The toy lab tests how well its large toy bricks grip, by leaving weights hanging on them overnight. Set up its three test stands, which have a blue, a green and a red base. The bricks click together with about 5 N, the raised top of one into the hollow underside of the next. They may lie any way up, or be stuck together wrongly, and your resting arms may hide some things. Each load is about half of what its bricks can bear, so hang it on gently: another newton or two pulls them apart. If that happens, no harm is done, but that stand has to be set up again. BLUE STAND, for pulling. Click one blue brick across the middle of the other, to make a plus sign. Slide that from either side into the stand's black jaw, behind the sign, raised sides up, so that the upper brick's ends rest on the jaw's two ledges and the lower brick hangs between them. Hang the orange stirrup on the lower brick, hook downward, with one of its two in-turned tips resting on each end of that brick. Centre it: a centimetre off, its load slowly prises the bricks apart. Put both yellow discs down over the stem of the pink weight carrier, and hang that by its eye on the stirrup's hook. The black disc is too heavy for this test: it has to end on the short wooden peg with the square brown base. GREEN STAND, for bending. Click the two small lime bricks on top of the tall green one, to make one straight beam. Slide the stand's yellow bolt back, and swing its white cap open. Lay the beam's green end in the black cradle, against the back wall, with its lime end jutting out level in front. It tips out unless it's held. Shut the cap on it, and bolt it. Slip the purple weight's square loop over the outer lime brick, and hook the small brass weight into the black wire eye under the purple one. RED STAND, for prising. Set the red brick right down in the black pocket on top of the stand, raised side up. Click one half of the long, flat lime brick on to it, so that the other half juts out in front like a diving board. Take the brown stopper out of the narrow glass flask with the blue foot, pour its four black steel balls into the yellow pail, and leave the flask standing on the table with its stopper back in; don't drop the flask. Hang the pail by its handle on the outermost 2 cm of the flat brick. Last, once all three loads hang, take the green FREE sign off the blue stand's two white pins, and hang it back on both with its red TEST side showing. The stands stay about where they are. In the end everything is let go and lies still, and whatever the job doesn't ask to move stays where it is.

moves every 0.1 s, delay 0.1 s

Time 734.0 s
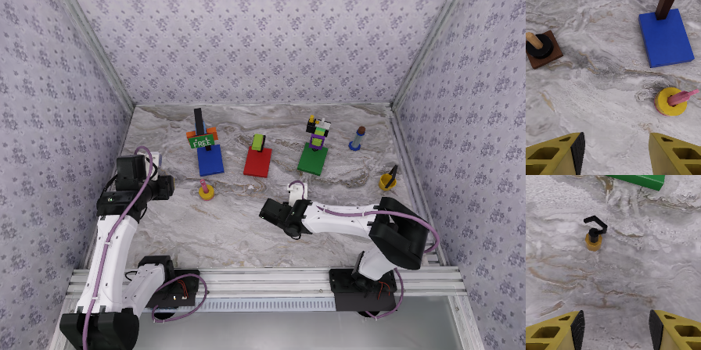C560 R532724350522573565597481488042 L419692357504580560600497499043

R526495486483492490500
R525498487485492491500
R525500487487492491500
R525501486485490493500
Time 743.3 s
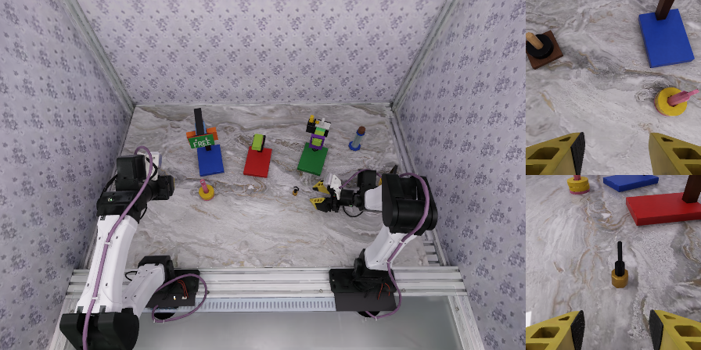C560 R541729366409526531533501595042 L419691357504580560600497499043

R501508504499501497500
R501507504499501497500
R501507504500501496500
R501507504500501496500
R501507504500501496500
R501507504500501496500
R501507504500501496500
R501507504500501497500
R501506504500501497500
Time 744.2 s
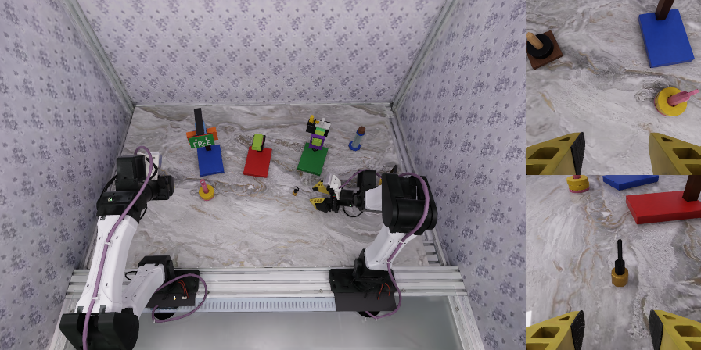C560 R541730366409527531533501594042 L419691357504580560600497499043

R501504504
R501501504
R501501504
R501501503
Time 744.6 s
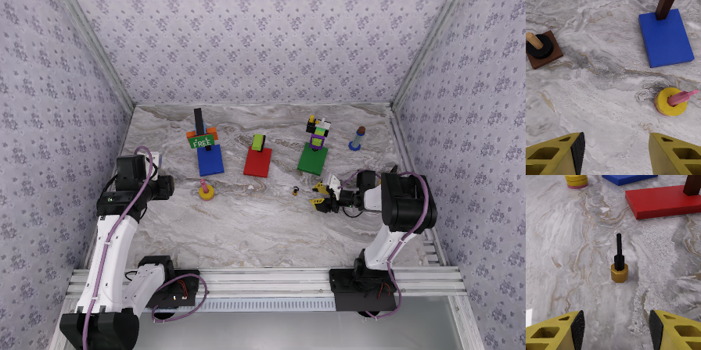C560 R541731366409528532533501594042 L419691357504580560600497499043

R501501503
R501501503
R501501503
R501501503
R501500503
R500500503
R500500503
R500499503
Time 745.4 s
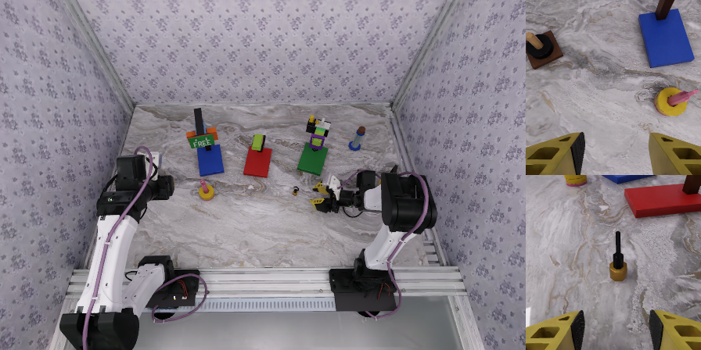C560 R541731366410529532534501594042 L419691357504580560600497499043

R500499502
R500499503
R500499503
R493501505
R487503508
R482504510
R482503512502503500500
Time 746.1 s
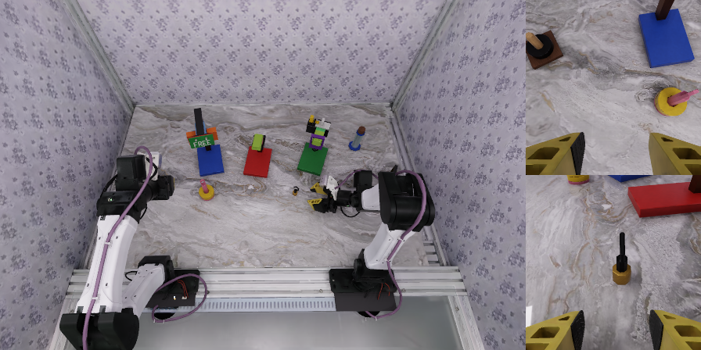C560 R538733367409530529531501595042 L419691357504580560600497499043

R484502513502504501500
R485503512502504501500
R486503512501504501500
R487502510502504501500
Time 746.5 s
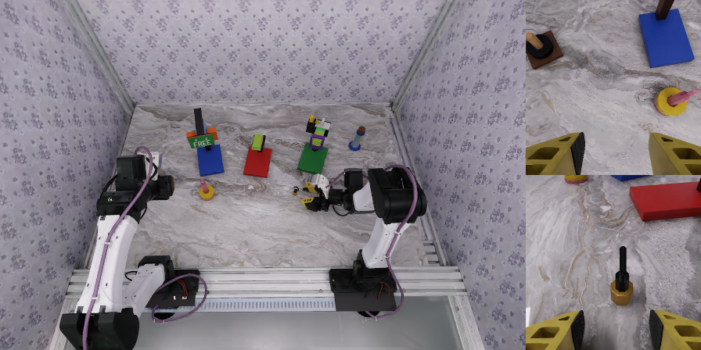C560 R533735369409530530532501595042 L419691357504580560600497499043

R489501510502504501500
R494499508502504501500
R495499507502504501500
R495499506502503501500
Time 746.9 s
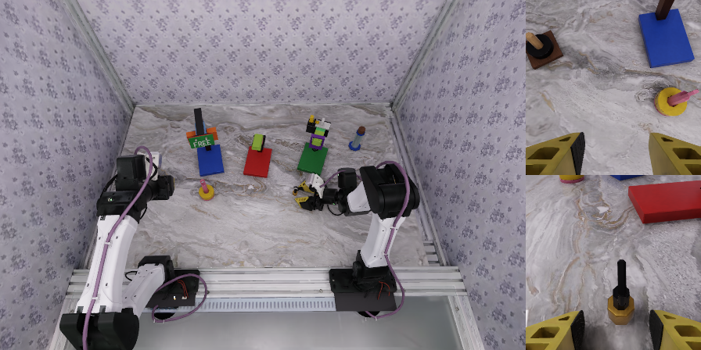C560 R529736371410530532533500594042 L419691357504580560600497499043

R493501505501503501500
R493501504501503501500
R494500505502503501500
R497500505501503501500
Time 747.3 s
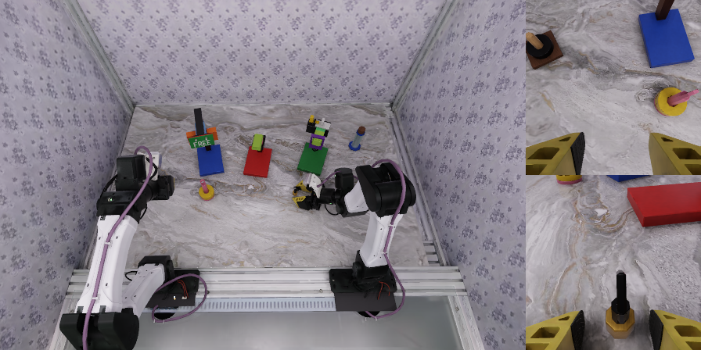C560 R526737371410529532533499594042 L419691357504580560600497499043

R499500504501503501500
R500500503501503500500
R501500502
hold
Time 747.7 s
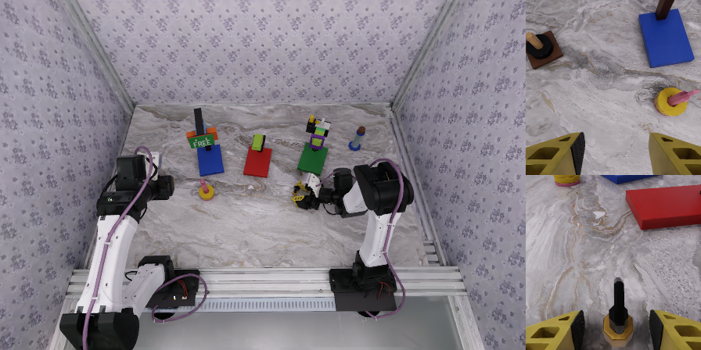C560 R526737372410529533534499594042 L419691357504580560600497499043

hold
hold
hold
hold
R500500501500501500465
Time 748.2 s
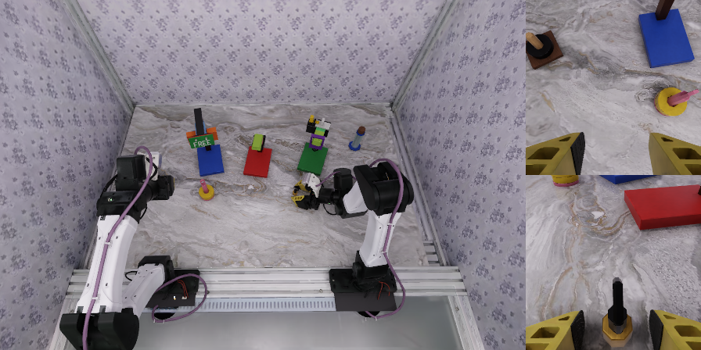C560 R526737372410529534535499594042 L419691357504580560600497499043

R500500501500501500465
R500500501500500500484
R500500500500500500491
R500500500500500500491
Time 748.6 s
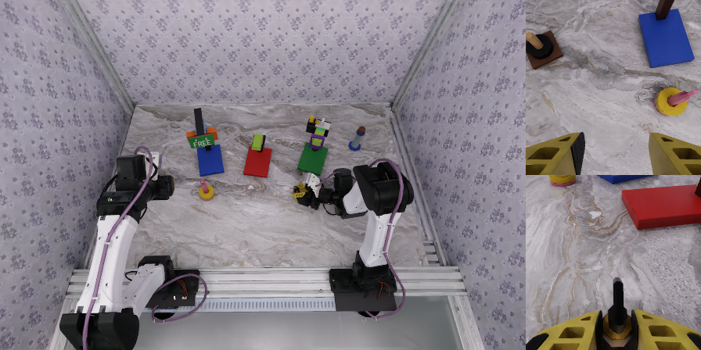C560 R526737372411529535536499593018 L419691357504580560600497499043

R500500500500500500491
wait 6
R500497500
R500493500
R500482499
R500472499
R499466497499501500490
R498467495498501499490
R497475489495504497490
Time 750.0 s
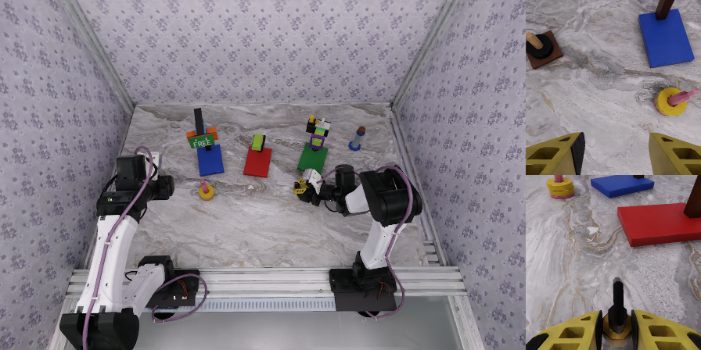C560 R526727373411528537537495593018 L419691357504580560600497499043

R498480486493507495490
R499485482492510494490
R502488482492513493490
R505493485492515493490
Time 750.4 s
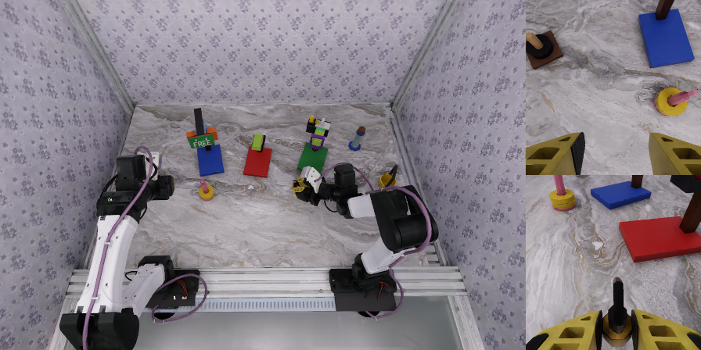C560 R524720369416533542543494590018 L419691357504580560600497499043

R508496489492517493490
R510500495493520493490
R512502498493522493490
R514503504495525494490
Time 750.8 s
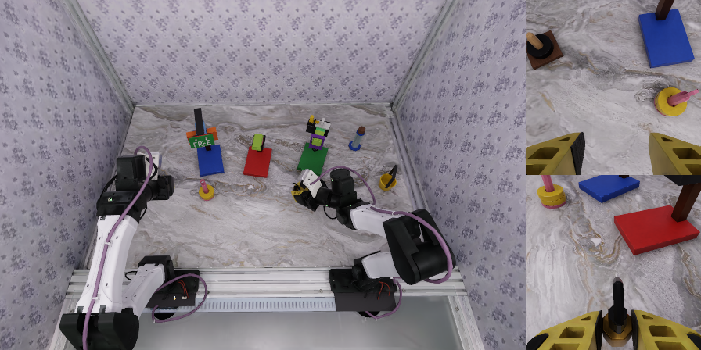C560 R525719365425541553556495583018 L419691357504580560600497499043

R517503510496527494490
R515502512498521496490
R511501512500515498490
R511498514501517499490
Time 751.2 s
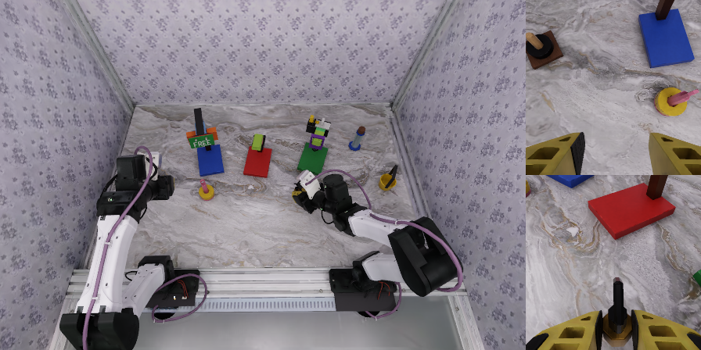C560 R527721367439546564570494571018 L419691357504580560600497499043

R511497515502520498490
R506487517504517500490
R503478520507512502490
R504476523508516503490
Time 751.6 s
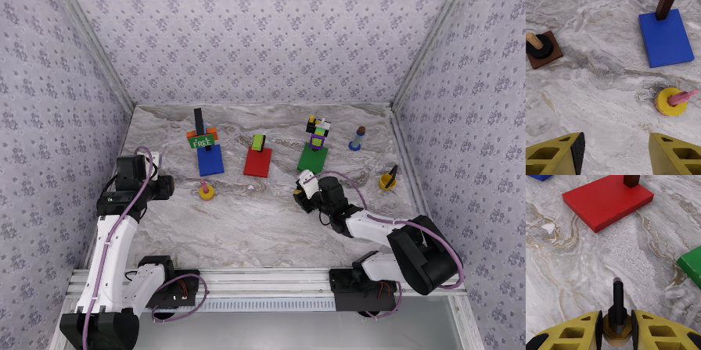C560 R529723368450549571579492561018 L419691357504580560600497499043

R504476525509520503490
R505474526510525504490
R508471528512528504490
R511467528514530506490
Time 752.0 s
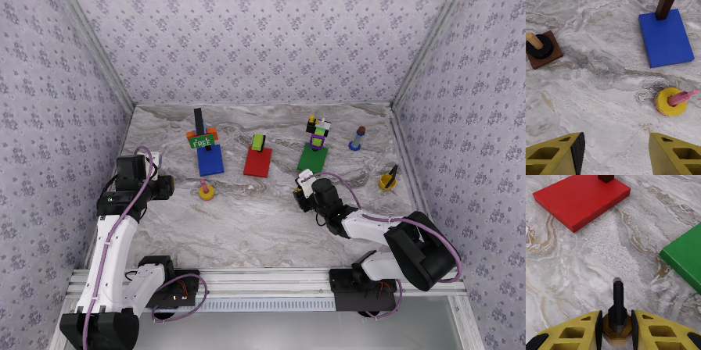C560 R531724371465549579588488547018 L419691357504580560600497499043

R512465528515530507490
R513465526517531508490
R512464525518530509490
R512465525519530510490
